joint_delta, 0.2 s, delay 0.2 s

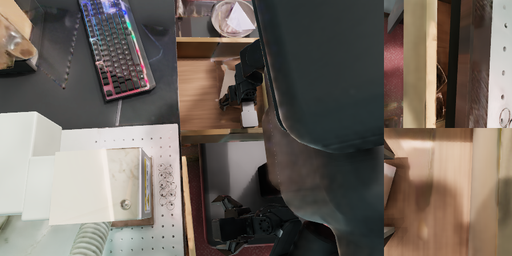R joints 42 -44 39 -120 56 46 42, 9 -234 -183, -1 1 -100, 100 3 -1, 84. L joints 55 24 -24 -127 20 17 38, 126 151 -97, 62 3 -78, 5 -100 0, 107. Camera 184 101 686, -2 -29 -96, -100 5 0

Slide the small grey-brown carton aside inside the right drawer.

R525581342486360574469501
